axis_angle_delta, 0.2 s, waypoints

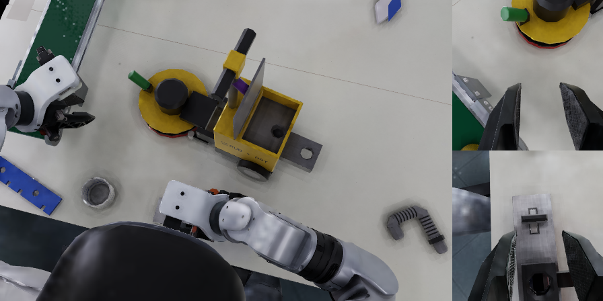R 158 53 78, 4 63 -78, 100 -7 0, 36. L 277 244 129, 42 -39 -82, -67 -74 1, 32. Camera 83 -36 761, 27 7 -96, 24 -97 0

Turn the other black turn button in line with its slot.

right position: -0.1 0.8 -0.8; gripper: 3.7
left position: 0.0 0.0 0.0; rotation: 0.89 -0.25 0.38 0.1; gripper: 3.0
